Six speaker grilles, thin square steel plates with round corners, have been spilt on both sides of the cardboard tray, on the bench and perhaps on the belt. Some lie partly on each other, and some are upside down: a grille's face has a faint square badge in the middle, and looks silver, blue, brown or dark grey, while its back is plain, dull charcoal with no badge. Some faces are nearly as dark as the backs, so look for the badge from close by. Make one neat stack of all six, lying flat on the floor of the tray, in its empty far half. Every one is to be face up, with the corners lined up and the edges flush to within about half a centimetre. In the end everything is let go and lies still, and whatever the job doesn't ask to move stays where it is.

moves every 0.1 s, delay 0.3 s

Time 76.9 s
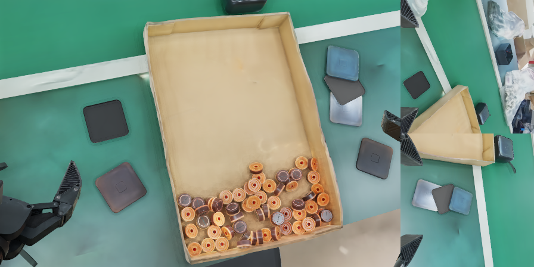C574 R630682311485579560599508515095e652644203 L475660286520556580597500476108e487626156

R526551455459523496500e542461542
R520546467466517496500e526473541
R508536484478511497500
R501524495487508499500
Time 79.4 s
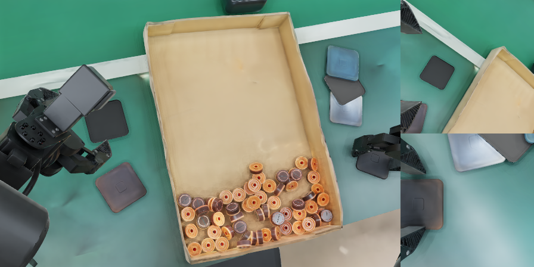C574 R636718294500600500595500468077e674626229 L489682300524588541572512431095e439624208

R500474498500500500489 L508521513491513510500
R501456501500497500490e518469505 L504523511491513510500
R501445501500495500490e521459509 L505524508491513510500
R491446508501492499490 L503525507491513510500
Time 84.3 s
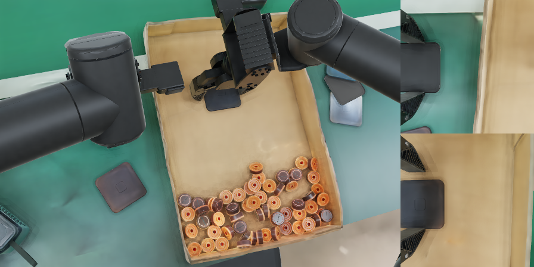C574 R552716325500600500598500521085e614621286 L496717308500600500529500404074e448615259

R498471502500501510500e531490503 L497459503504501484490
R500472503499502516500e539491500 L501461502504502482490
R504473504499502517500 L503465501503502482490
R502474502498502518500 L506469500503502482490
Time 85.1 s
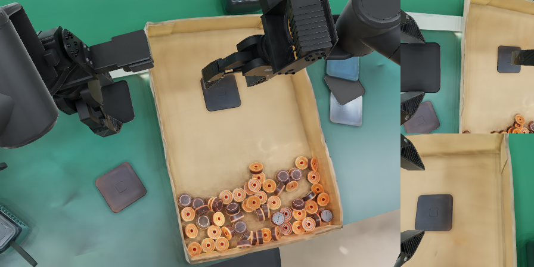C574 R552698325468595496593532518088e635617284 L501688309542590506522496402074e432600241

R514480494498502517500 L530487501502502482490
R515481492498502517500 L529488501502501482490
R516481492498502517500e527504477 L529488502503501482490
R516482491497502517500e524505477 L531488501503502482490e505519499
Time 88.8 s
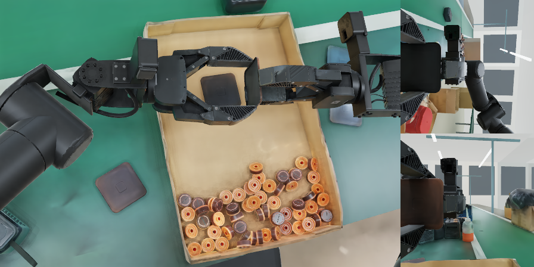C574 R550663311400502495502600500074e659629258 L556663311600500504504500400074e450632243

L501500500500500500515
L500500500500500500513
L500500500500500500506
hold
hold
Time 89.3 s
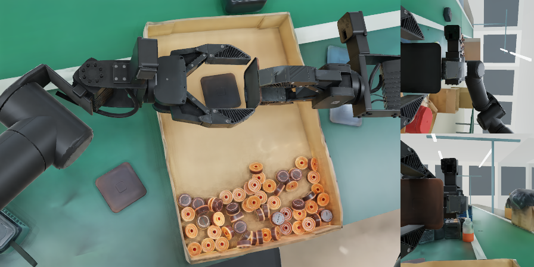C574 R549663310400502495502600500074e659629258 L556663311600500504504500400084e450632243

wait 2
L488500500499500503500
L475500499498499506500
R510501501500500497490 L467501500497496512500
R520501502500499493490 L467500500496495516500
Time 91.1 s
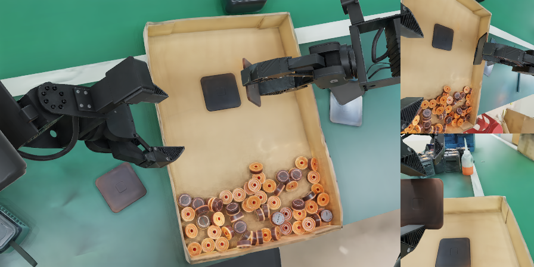C574 R555682318424564493564577509074e656622269 L523677295572568514530488405088e428598227

R493516510503498482490 L481514481495496517500
R494516510503498482490 L481513481495495517500
R493516508502497483490 L486514483495496516500
R494517507502497482490 L486517486496496516500e510527518
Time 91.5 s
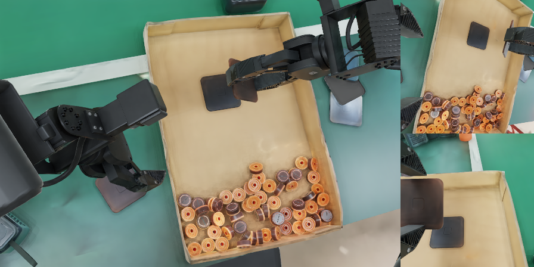C574 R554688321442581494580559513074e649621275 L515683287554583512538488408088e428596227

R495518506503498481490 L490521490496497516500e516537524
R495518503503498482490 L493525491494496516500
R497519501502498482490 L495529495494495516500
R498519500502498482490 L496530498495495516500
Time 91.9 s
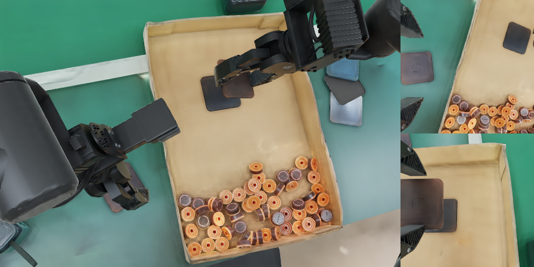C574 R553697325469595496594531517074e635620282 L507692280528596508548494412088e432605235

R497516500502498485490 L497527497495496513500e524519529
R497513500502498488490 L495523498495497511500
R499506502502499493490 L496512501497498506500
R498501501 L499504502
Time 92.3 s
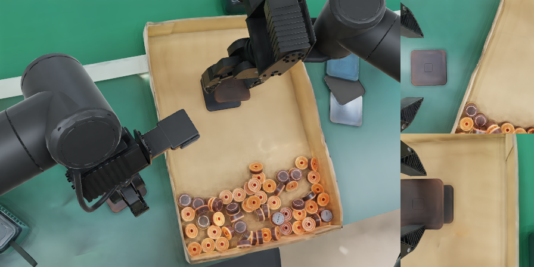C574 R553704325492600498598509519074e624620285 L505702277508600503554498416088e441618244

R500499502 L499500502
hold
hold
R499507501
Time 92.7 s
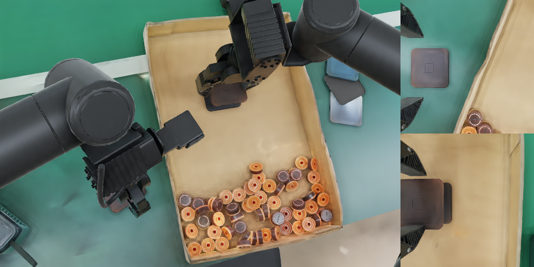C574 R553707325500600500598500521074e618620286 L504706277500600499555499417088e445620250

R499515501
R499518499
R499518498500499499490
R499513498
R499509497
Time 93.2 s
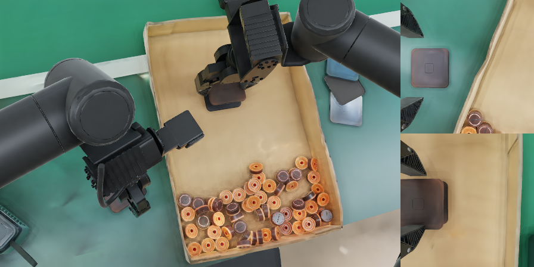C574 R553711326500600501598500520074e616621286 L504706277500600499556499417088e445620250

R499506498
R499504498e499496502
R498502499e500496503
hold
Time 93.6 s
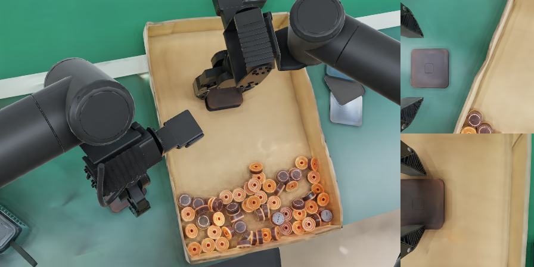C574 R553715326501600501598499521074e614622285 L504706277500600499556499417088e445620250

hold
hold
R499500499500500501516
R499500499500500500516
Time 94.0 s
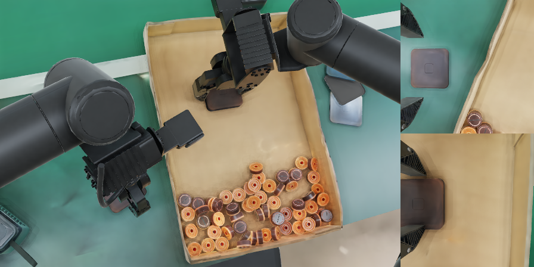C574 R553716325501600501598499521074e614621286 L504706277500600499556499417088e445620250

R500500500500500500512
R501500500500500500505
hold
hold
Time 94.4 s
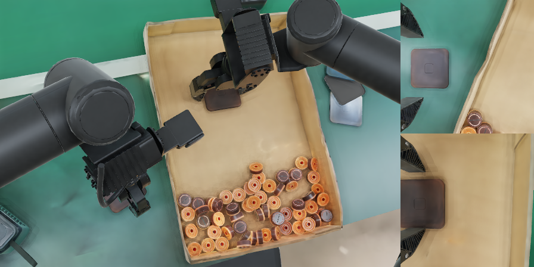C574 R553716325501600501598499521087e614621286 L504706277500600499556499417088e445620250

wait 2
R500488500
R500476500
R500459503500503501500
R502448504500505501500
R515450509501506501500
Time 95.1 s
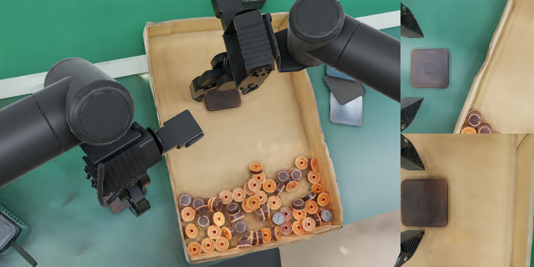C574 R553713324501600500598499522087e616620286 L504706277500600499556499417088e445620250

R527456511501506501500e535475506
R543473515501506500500e540474503
R552486519502505499500
R556496517500505499500
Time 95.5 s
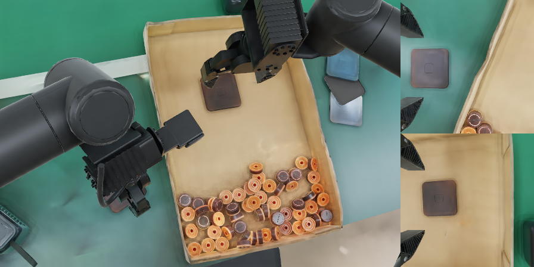C574 R558693326500600499599500513087e627615287 L504706277500600499556499417088e445620250

R554499516500505500500
R553498517500505500500e529484494
R555498518500505500500e526483494
R556498518501505499500
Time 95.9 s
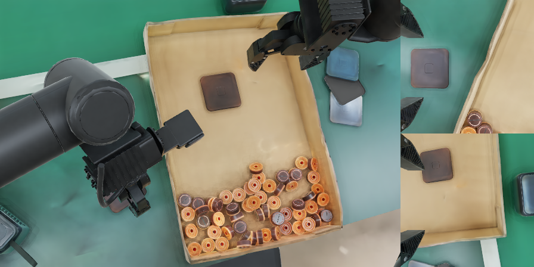C574 R579689332500600500600500507087e640608286 L504706277500600499556499417088e445620250

R556500517501506499500
R554505516500506500500
R553509516500506500500
R545523514500506500500
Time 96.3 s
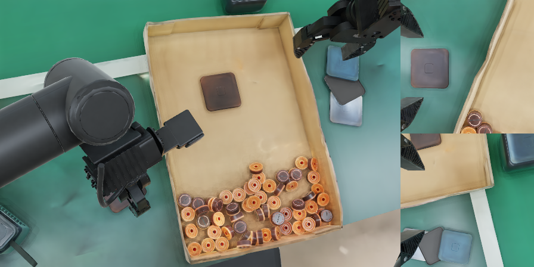C574 R598689338500600500600500501087e649604284 L504706277500600499556499417088e445620250

R535536511500506500500
R520537504499505500500
R509533500499503500500
R502519499
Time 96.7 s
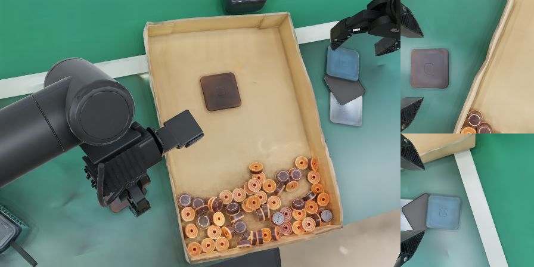C574 R618696345500600501600500493087e652603282 L504706277500600499556499417088e445620250

R500507498
hold
hold
hold
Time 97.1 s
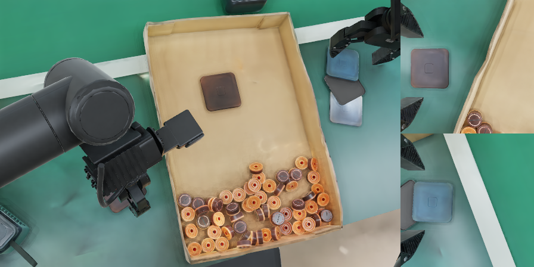C574 R622706345500600500599500489087e648607283 L504706277500600499556499417088e445620250

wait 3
R499505500498501499500
R499511500496502498500
R498517500495502498500
R499521500494502498500
R500519500496501499500
R500514501498501499500
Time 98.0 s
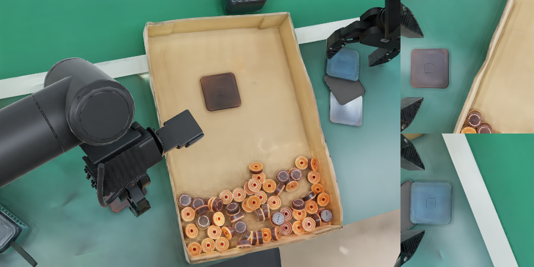C574 R621711345501600496599498487087e640608286 L504706277500600499556499417088e445620250

R503509500499501498496
R502504500
R501502500500500500490
R502501500500500500492
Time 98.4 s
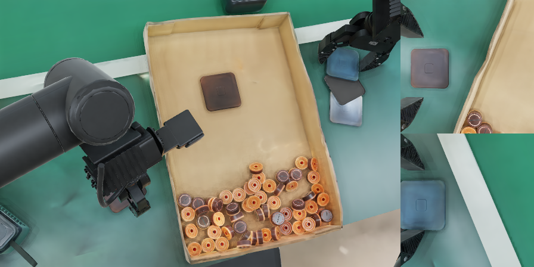C574 R621717345502600492599497486087e626610290 L504706277500600499556499417088e445620250

R501500500500500500488
R500500500500499500492
R501499500500500499489
R503499499500500499492
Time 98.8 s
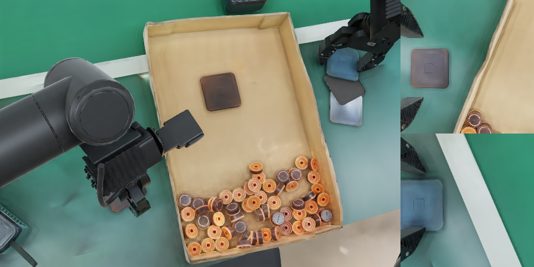C574 R621718345502600492599497486077e623610290 L504706277500600499556499417088e445620250

R501488499500500500489
R501476499500500500489e540494494
R499459501501499502490
R497449502501497502490
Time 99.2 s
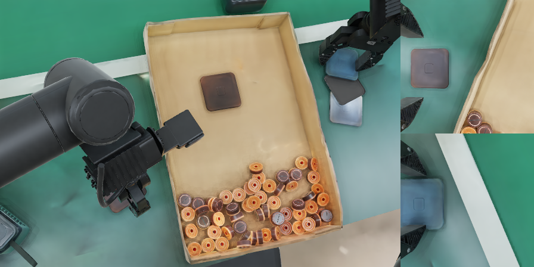C574 R621717345504600492599495486074e625609290 L504706277500600499556499417088e445620250

R489447500502494502490
R479449498503493502490
R463467492502493503490
R453483489502493502490
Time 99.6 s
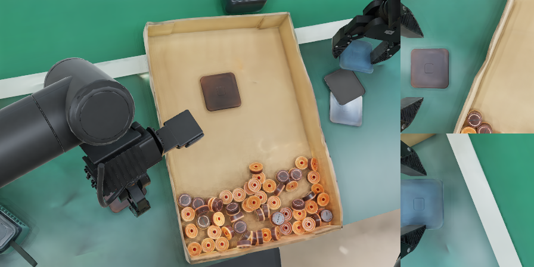C574 R621701344504600491599495489074e641606287 L504706277500600499556499417088e445620250

R446495485502493501490
R444499483501494501490
R443500482501494502490
R444500483501493502490
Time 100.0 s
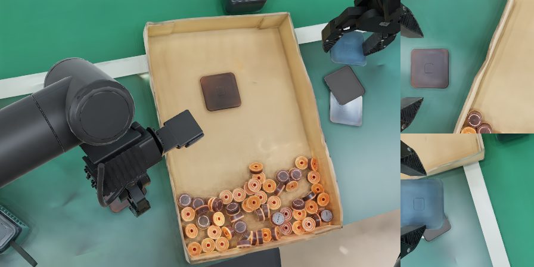C574 R604690340503600495600497499074e646604285 L504706277500600499556499417088e445620250

R445500483501493501490
R445500484501494501490
R446504483501494501490e473499510
R448509483501493501490e470498510
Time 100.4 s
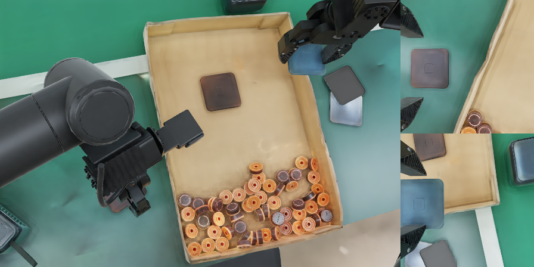C574 R582690334502600497600498506074e639607287 L504706277500600499556499417088e445620250

R454519486501492500490
R459530488501493501490
R472532490501495500490
R482530491500496500490
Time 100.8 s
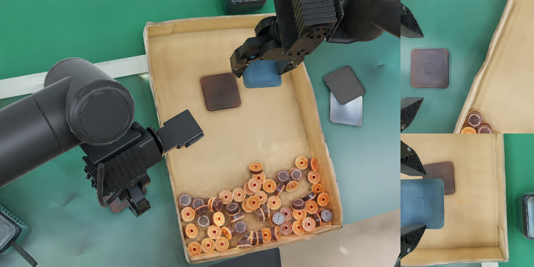C574 R561694328501600499599499516074e628609290 L504706277500600499556499417088e445620250

R492516496
R499505497
R500499500
hold
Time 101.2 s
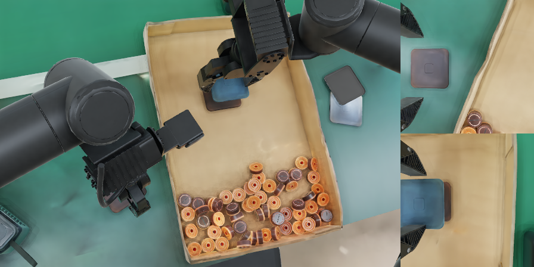C574 R553704325500600500598500521074e619612290 L504706277500600499556499417088e445620250

R499507500 L500506500
R499515500501500499490 L500512499
R500519498 L502519496
R499519497 L502523496500501500500e501499502
R500514499 L502520496e499494505
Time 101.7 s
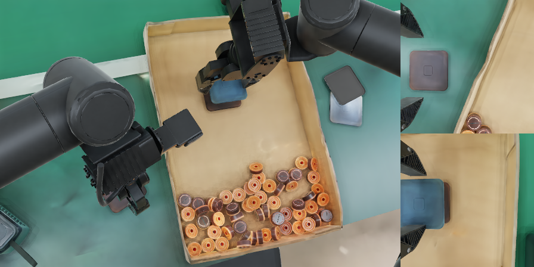C574 R553708326501600501598499521074e618614289 L504708278500600500556500417088e445621250

R500509499 L498516497
R499505499 L499510498500500500496
R499503499 L500506498
R499501499 L500504497499500500490e499491508
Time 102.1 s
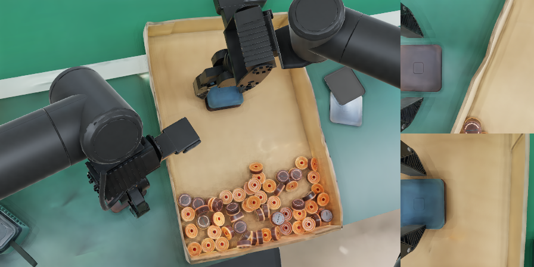C574 R553713326501600501598499521074e615616289 L504716277500600500555500417088e446621250

L500503498499500501492e499488510
L496500500500501501488
L498500501500501500491
R500500499500500500516 L499500499500500500489
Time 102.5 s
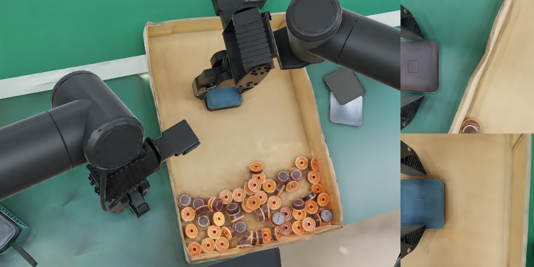C574 R553714326501600501598499521074e615616288 L505718277501600500556499417082e446620251

R500500499500500500516 L500500498500500500492
R500500499500500500512 L500487497500500500489e497487507
R500500500500501500505 L500473497500500500489e494480508
R501487500 L498456504501494501489
